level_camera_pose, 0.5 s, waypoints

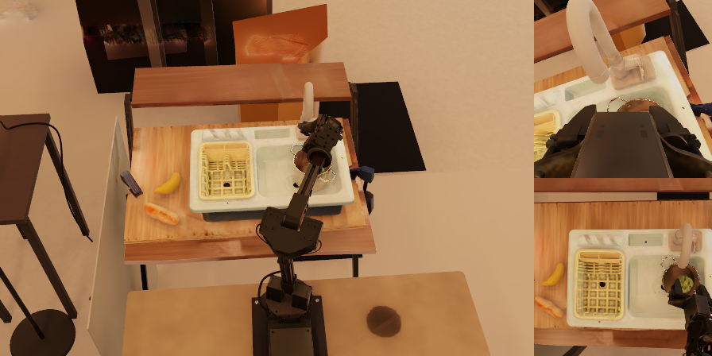R 113 980 966, -7 69 72, 96 26 -15, 49. Camera 1166, 0 76 64, 100 0 0
R528745492493569572596526485049

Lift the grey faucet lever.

R537755500481567572520574436051
